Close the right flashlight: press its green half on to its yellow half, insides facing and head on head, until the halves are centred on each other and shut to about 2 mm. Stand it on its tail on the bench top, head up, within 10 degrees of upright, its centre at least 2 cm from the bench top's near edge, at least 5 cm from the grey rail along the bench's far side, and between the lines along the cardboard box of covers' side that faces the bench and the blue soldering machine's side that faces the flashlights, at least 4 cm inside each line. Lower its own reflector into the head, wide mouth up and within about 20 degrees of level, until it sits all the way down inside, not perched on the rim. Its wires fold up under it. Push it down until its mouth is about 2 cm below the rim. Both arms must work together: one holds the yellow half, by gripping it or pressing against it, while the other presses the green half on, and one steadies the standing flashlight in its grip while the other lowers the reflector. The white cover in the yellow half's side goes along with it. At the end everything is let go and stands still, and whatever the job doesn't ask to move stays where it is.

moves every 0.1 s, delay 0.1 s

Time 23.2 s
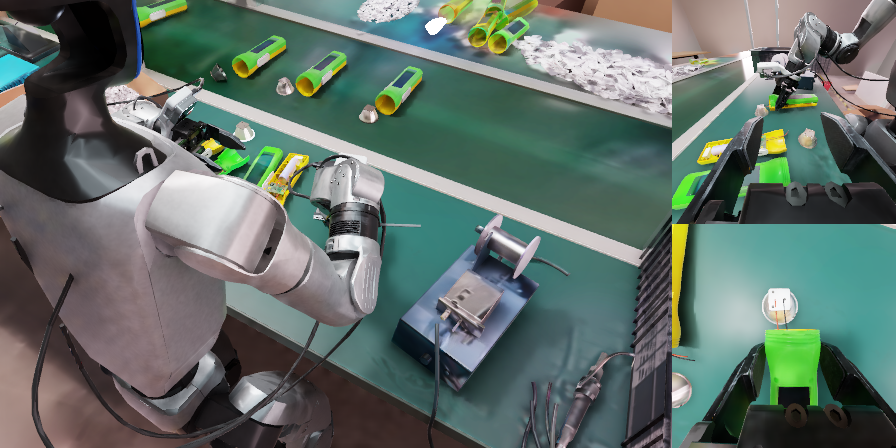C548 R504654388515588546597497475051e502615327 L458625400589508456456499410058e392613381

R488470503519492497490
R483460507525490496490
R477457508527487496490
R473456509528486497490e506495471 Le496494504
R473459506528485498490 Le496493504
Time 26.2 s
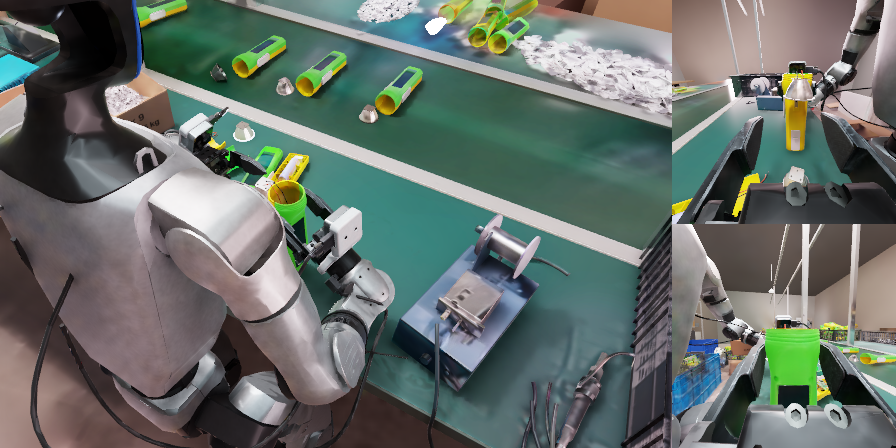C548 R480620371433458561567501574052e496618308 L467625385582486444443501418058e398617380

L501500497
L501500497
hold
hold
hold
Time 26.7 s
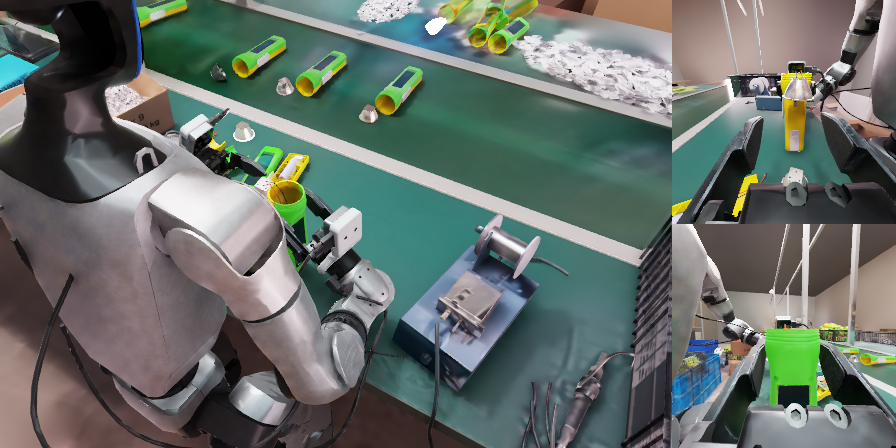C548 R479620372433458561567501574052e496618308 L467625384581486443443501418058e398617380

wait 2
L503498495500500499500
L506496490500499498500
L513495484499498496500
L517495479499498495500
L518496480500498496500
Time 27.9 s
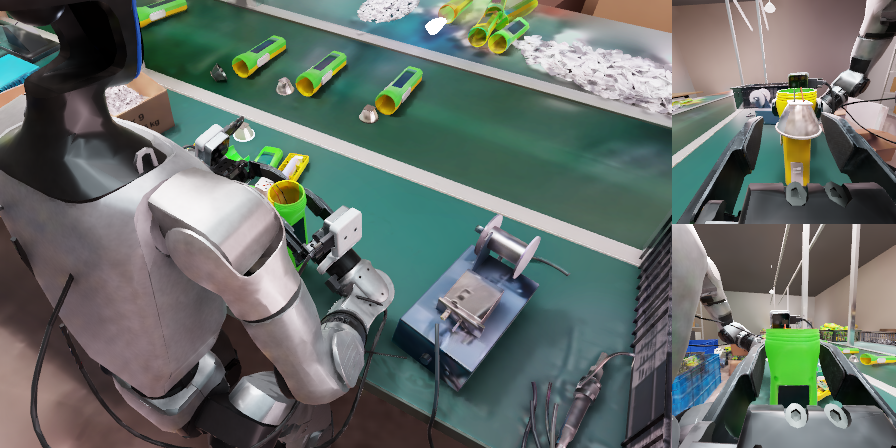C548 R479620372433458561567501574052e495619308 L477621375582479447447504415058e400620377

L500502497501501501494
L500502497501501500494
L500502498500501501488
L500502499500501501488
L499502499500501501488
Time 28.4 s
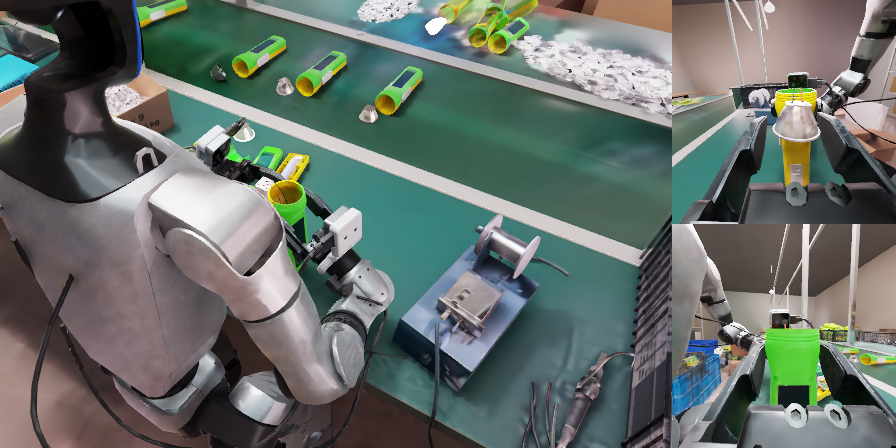C548 R479620372433458561567501574052e495619308 L477621375582479447447504416045e401620377

L499501499500500500488
L500501499500500500488
L500501500500500500494
L500501500500500500494
L500500500500500500494
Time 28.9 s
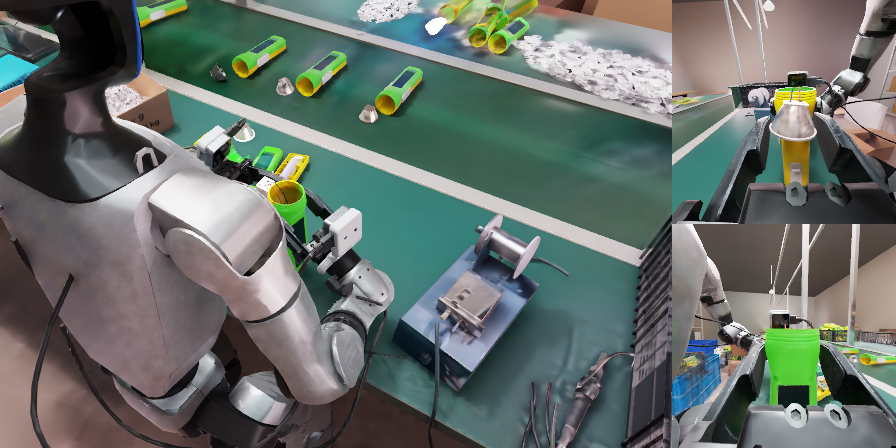C548 R480620372433458561567501574052e495619308 L477621375582479447446504416042e401620377

L500500500500500500504
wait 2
L503499503507498498500
L506498506514496496500
L508496510523494492500
L508495512529493490500
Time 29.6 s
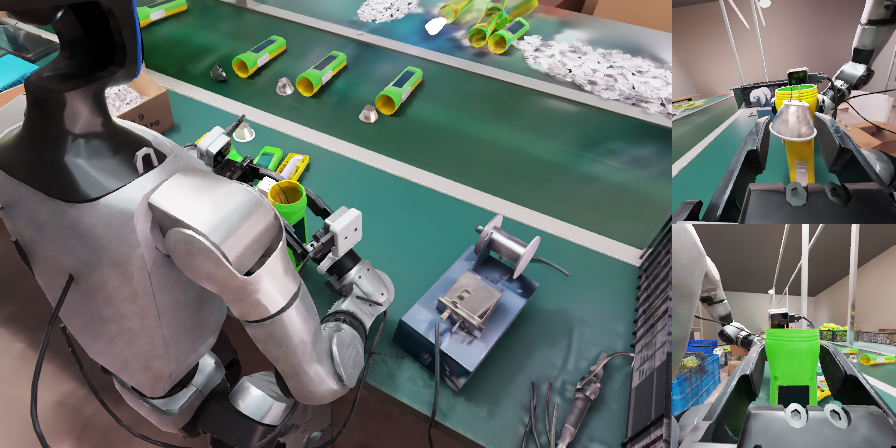C548 R480620372434458562568501573052e495619308 L478621376583484446449518416042e402620378

L508495512533493489500
L507494511534493490500
L507493510534494490500
L506492509534496490500
L506491508534497490500
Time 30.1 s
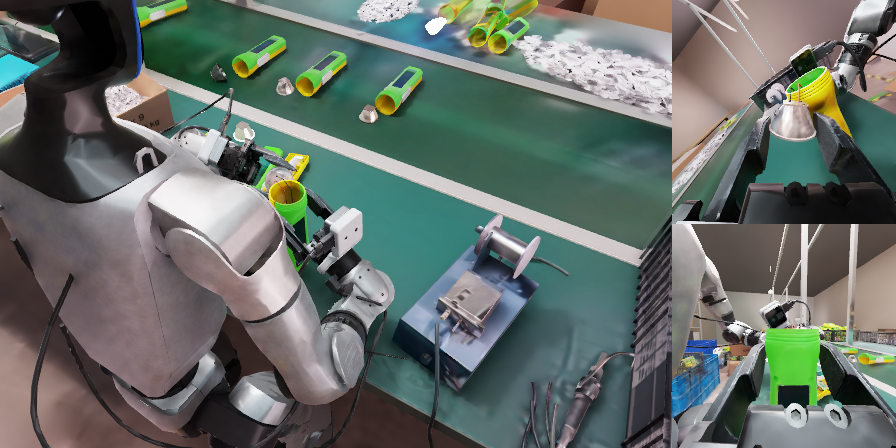C548 R480620372434458562568501573052e495619308 L481619379586498449462564433042e405619381

L506491508534498490500e509500504
L506490506534499490500e510500503
L506489506535500490500
L505489505535500491500
L505488502534501490500
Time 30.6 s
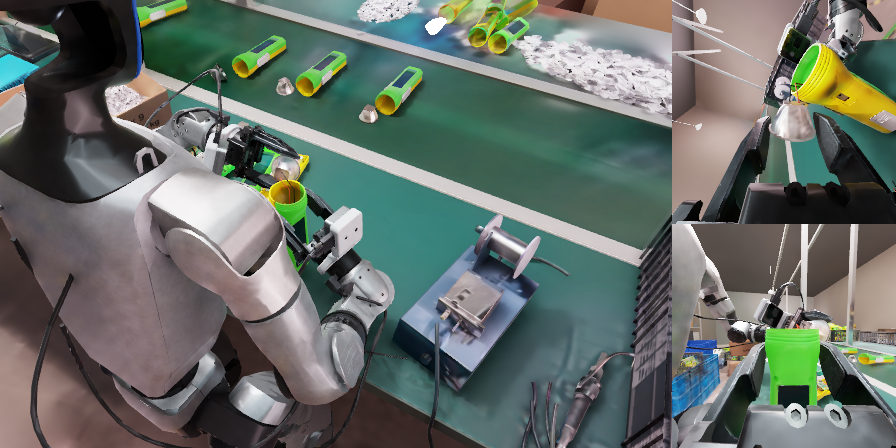C548 R480620372434458562568501573052e495619308 L483617381586513451472593475042e408618383

L504488501534503491500
L504488500534504491500
L504489499533505492500
L504489497533506492500
L503489496533507492500
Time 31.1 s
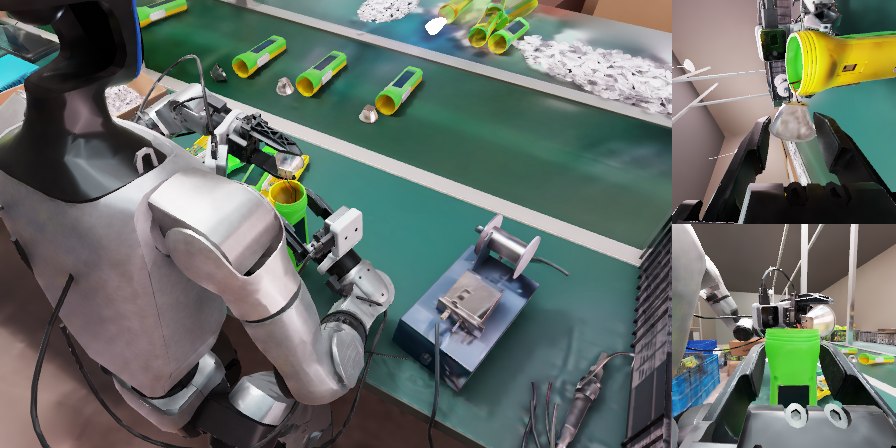C548 R480620372434458562568501573052e495619308 L485614380585527455484595526042e412616386

L503490494533508492500
L502491493531508490500
L502491493530508488500
L501492493529508487500
L501493493529508487500e506499501
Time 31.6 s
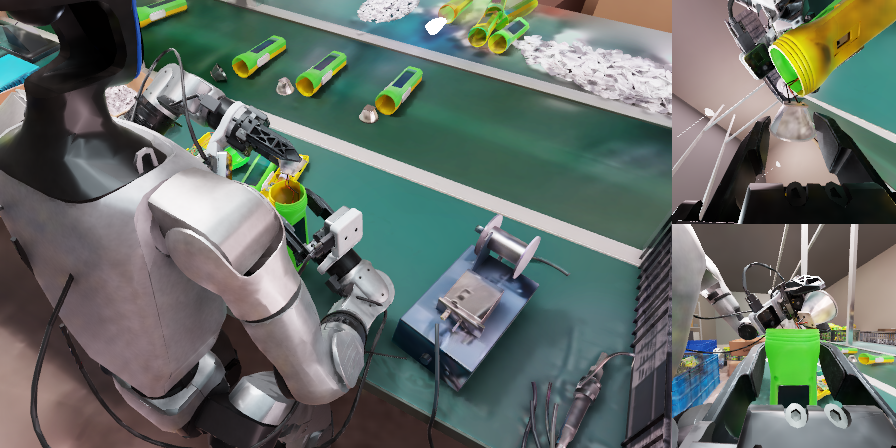C548 R480620372434458562568501573052e495619308 L486611377584534459503574568042e417616387

L500495492530509487500e503499501
L500496491530509487500
L500496489530509487500
L500497491530508487500
L500500490527507489500e476491510
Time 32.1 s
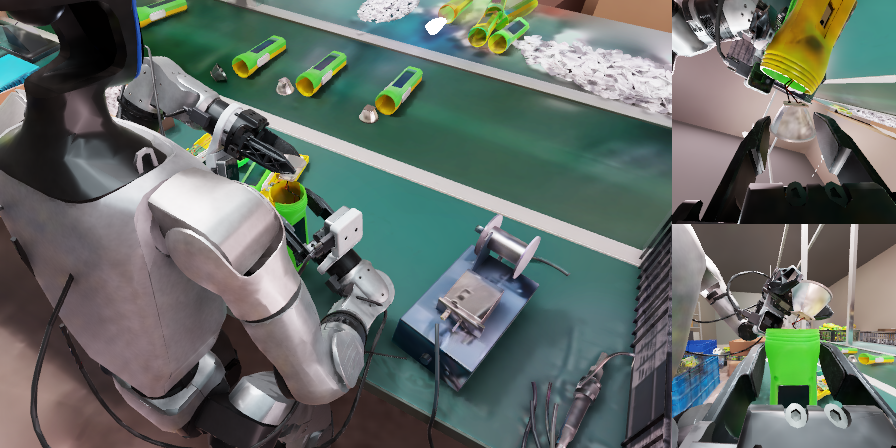C548 R480620372434458562568501573052e495619308 L485610373585536462525535590042e416615387

L501499489523507489500e468481517
L501498486516507491500
L502497485511506492500
L503496490506503494500
L502497497502501497500
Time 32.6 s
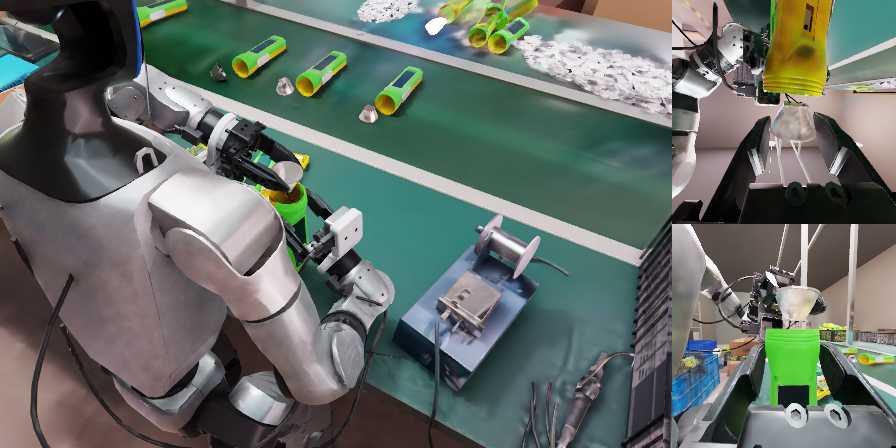C548 R480620372434458562568501573052e495619308 L485611369586537464536508593042e407609392

L503496500
L502496503
L502497504
L502497503
L502497503
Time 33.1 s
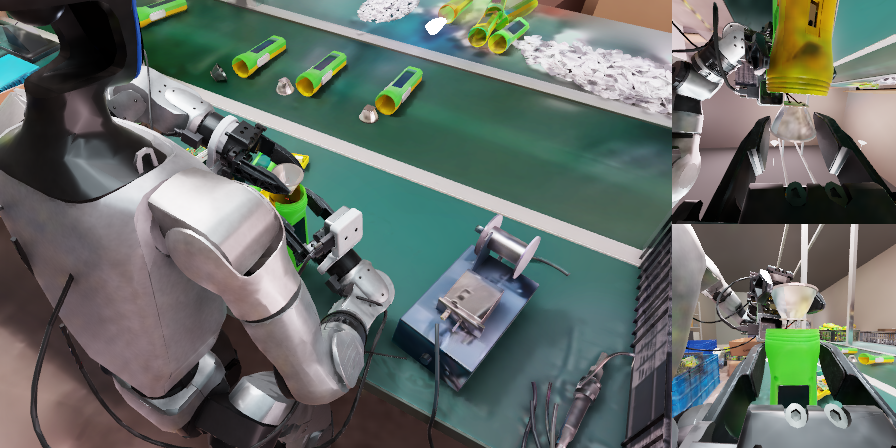C548 R480620372434458562568501573052e495619308 L485611368586536463536508593042e406608393

L501498502
hold
hold
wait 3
L499504499
L497509498
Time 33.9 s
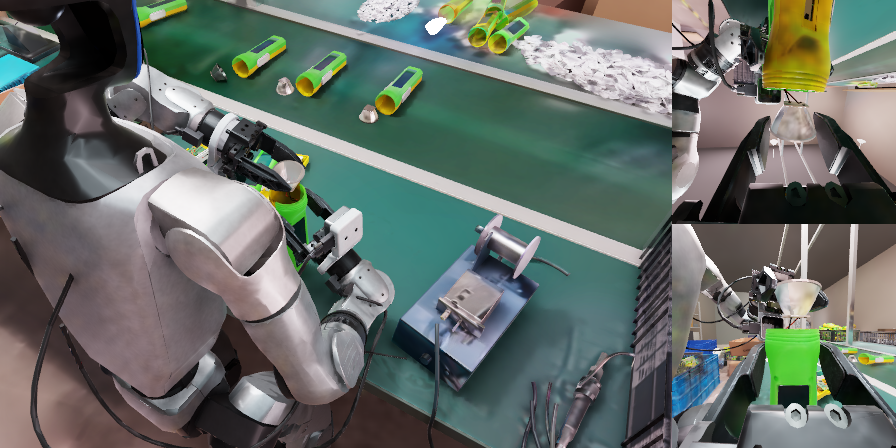C548 R480620372434458562568501573052e495619308 L486610369586535464536507593042e406607393

L498511498e485485506
L499511497
L501507497
L501507497
L501506499
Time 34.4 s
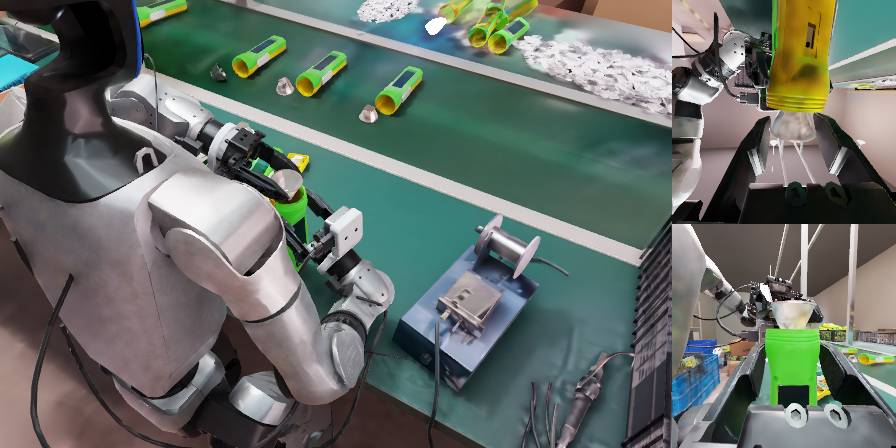C548 R480620372434458562568501573052e495619308 L485614368586535464536508593042e402602395

L500505499
L500503499500500500514
L500501499500500500514
L500500500500500500509
hold
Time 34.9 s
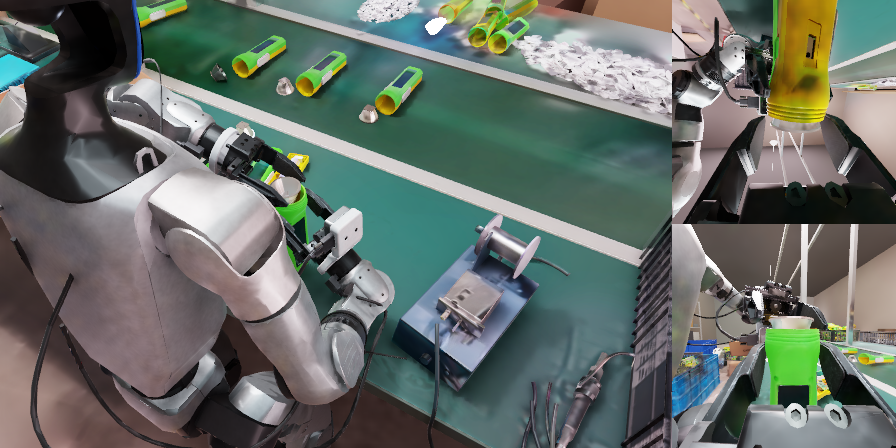C548 R480620372434458562568501573052e495619308 L485616368586535464536508593055e401600396

hold
hold
hold
hold
hold
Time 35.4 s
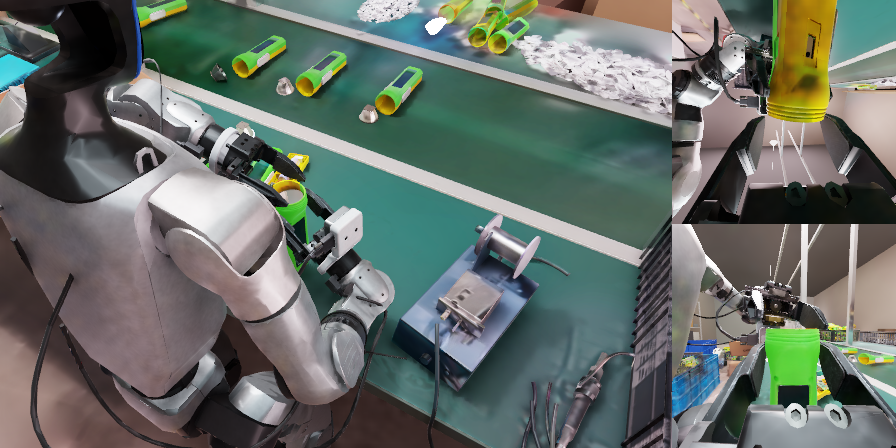C548 R480620372434458562568501573052e495619308 L485616368586535464536508593055e402599397

hold
L500497500500496505500
L500493501500492510500
L498490498498487518500
L496491497497483524500
L494495496496481528500
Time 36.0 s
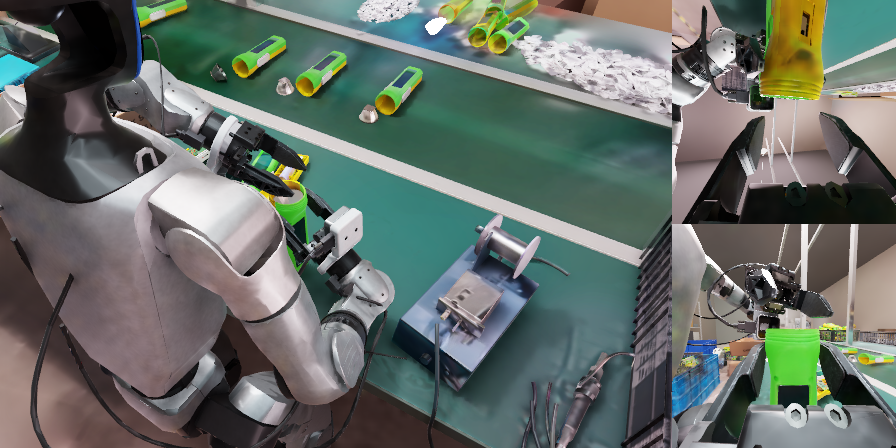C548 R480620372434458562568501573052e495619308 L486610369585548478520510598055e409593400

L492501498495480530500
L491506500494478531460
L492506502494477530460
L493508502494477530472
L494508502495476530491
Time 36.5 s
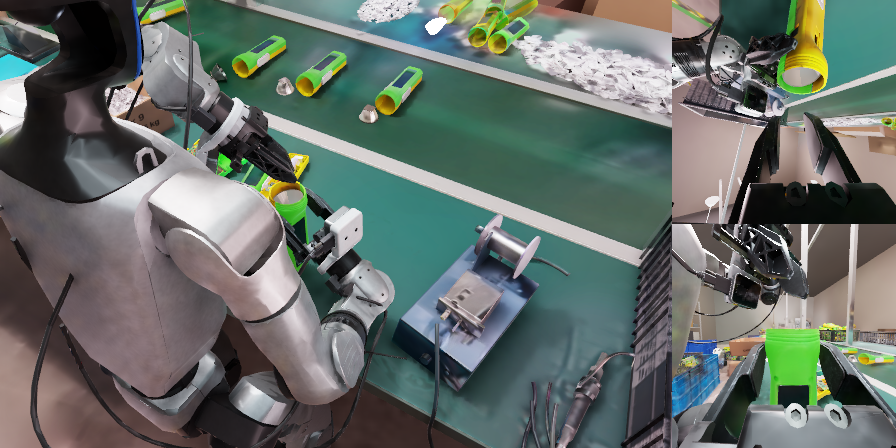C548 R480620372434458562568501573052e495619308 L484609368562578499485514598015e426579402

L495508502496476529500
L495508503496476529500e526471488
L495507504496478525500e521472487
L496506504497480523500
L497506501497485517500
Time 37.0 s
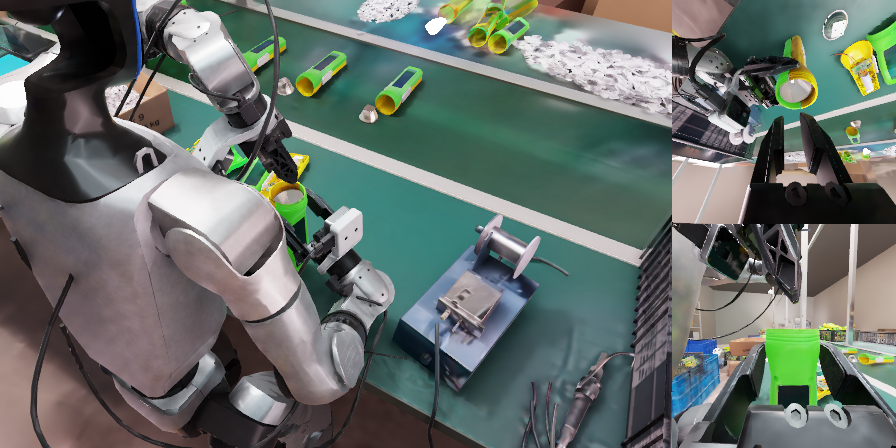C548 R480620372434458562568501573052e495619308 L482611369526596511451504587014e437568398

L499503501497489512500
L500500502498494506500e503488495
L501499501499497502500e500488496
hold
hold
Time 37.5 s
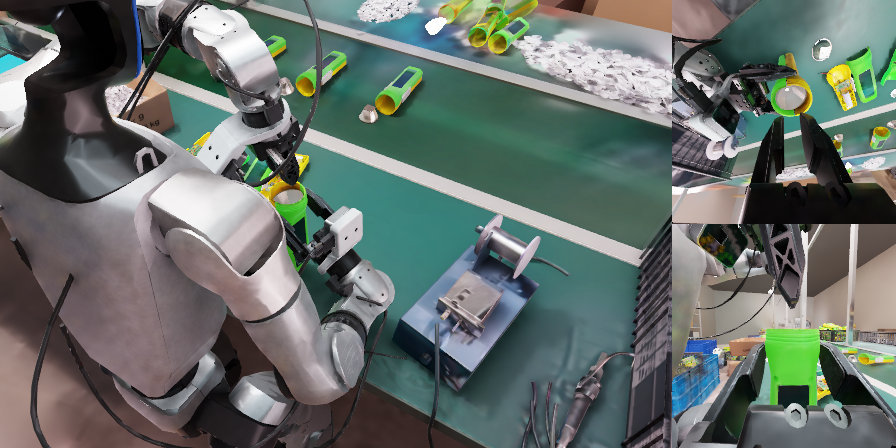C548 R480620372434458562568501573052e495619308 L481611369515598511444499583014e440564395

hold
hold
hold
hold
hold
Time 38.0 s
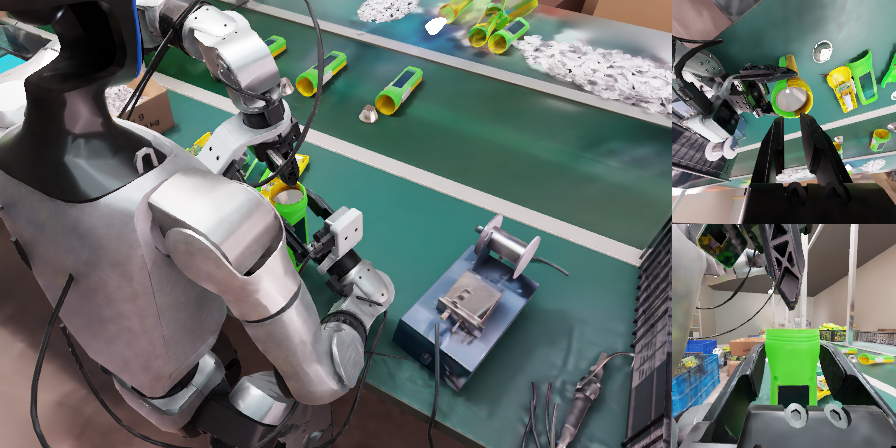C548 R480620372434458562568501573052e495619308 L481612369515598511443500582014e440564395

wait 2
L501502500
L501505501
L502507502
L502510502e501491496
L501510501e501487495
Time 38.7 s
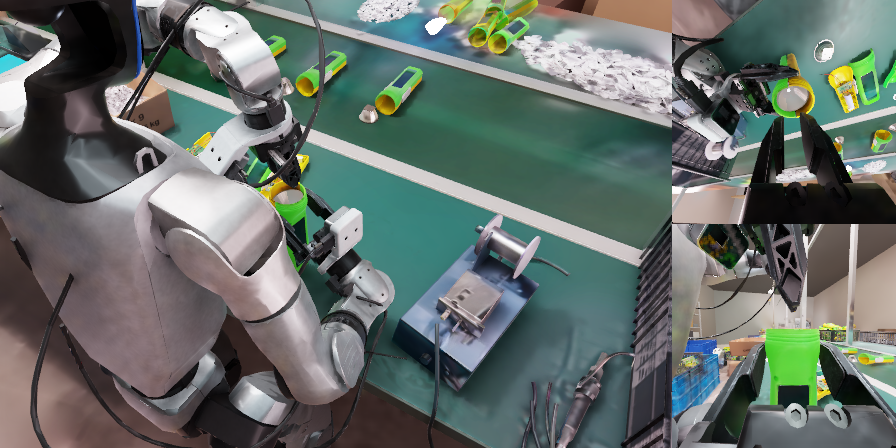C548 R480620372434458562568501573052e495619308 L482613369516598510443501582014e440564395

L499511502
L498512501
L498510501
L499510501e502496497
L499510500e502495497
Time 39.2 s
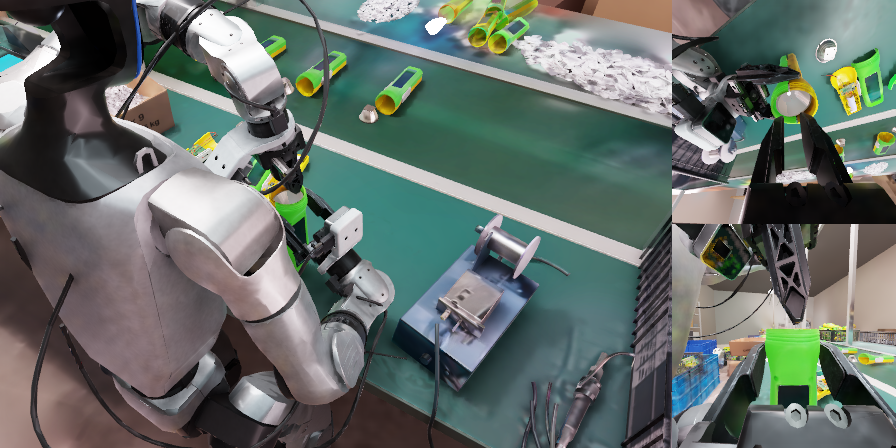C548 R480620372434458562568501573052e495619308 L482616369516598510443501582014e440562394

L499511501
L498512499
L499509500
L498509500
L498510500
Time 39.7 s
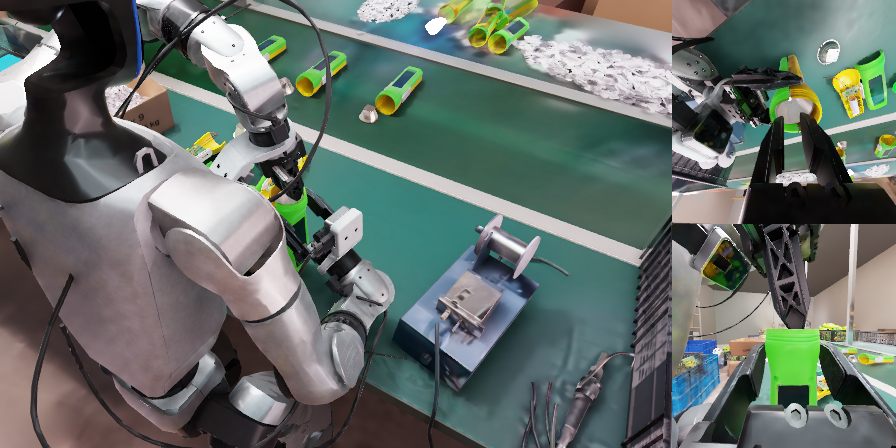C548 R480620372434458562568501573052e495619308 L482619369516598510443501582014e441561394

L499510500
L499509500
L498509500
L498509500
L498508500
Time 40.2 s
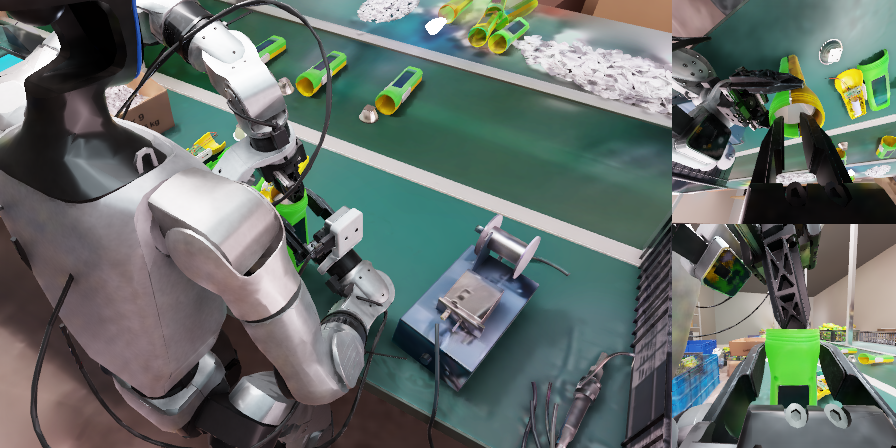C548 R480620372434458562568501573052e495619308 L483620369516598510443501582014e441562394

L497507500
L497507500
L497507500
L497507500
L497507500
L497507500
L497507500
L497507500
L497507500
L497507500
L497506500
L497506500
L497507499
L497507499
L497501500
L498495500
L499484500
L500475500
L500471500501499499500
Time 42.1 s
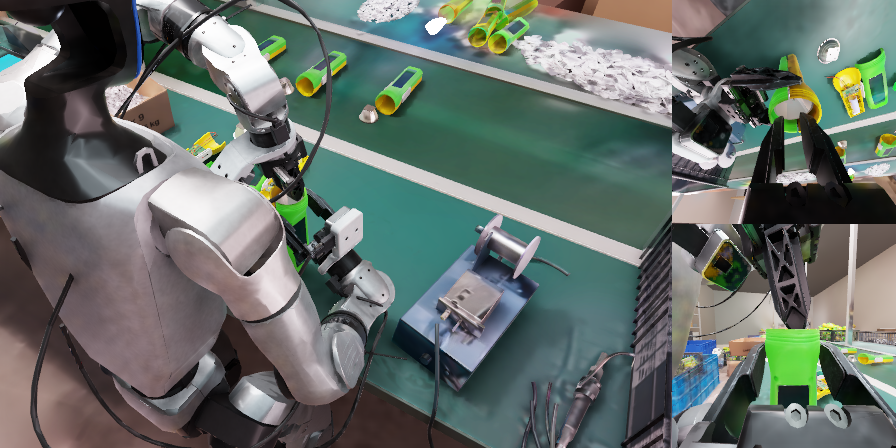C548 R480620372434458562568501573052e496618307 L483616369516598511443500582013e441560393

L500471499
R500500500500500500524 L500475499501500499500
R500500500500500500524e506497501 L500478500501500499500e494482493
R504496495499500499520e512492494 L500484501501500499540e494483493
R508490491499500498500 L499489501501499499540
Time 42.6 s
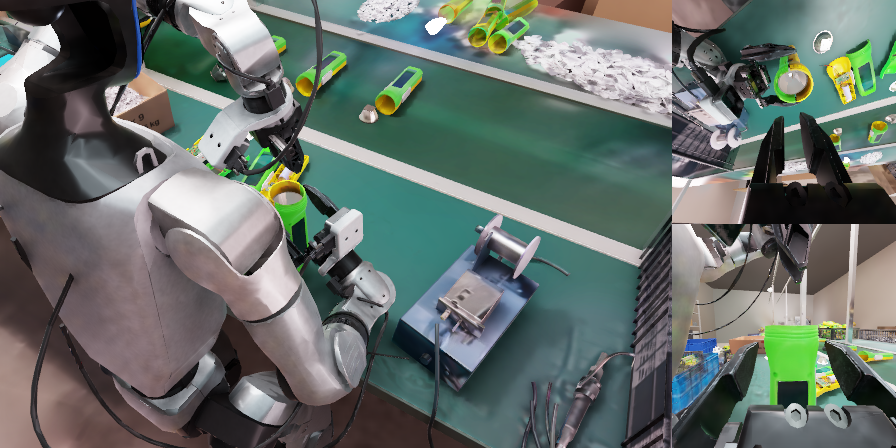C548 R481621371434460563568502573074e497617306 L483604369519597514444500583027e438553391

R512484488498500497500 L499497501499499500533
R513482487497500497500 L499500502500499500514
R512484490498500497500 L499502501
R509486493499500498500 L499502501e499493496
R506491497 L500501502e499494496
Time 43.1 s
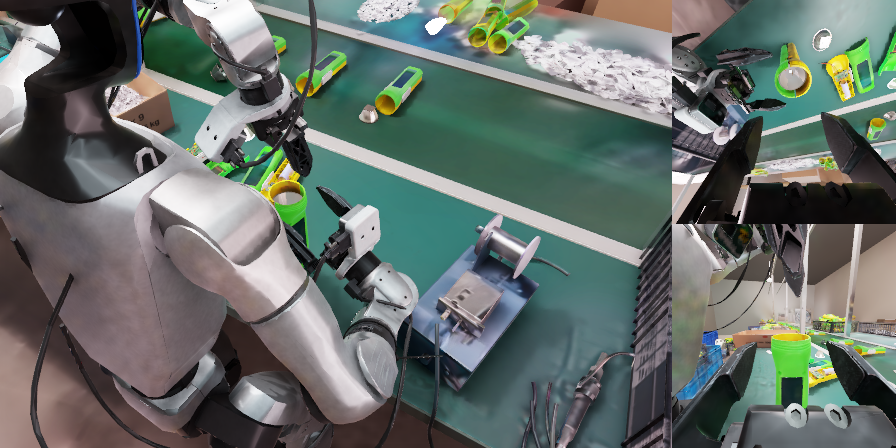C548 R486616366431468565568502573074e503611300 L483603369520597513444500583059e437550390

R503494499 L499502502
R502496501 L499502502
R502496500
R502497500
R502497500
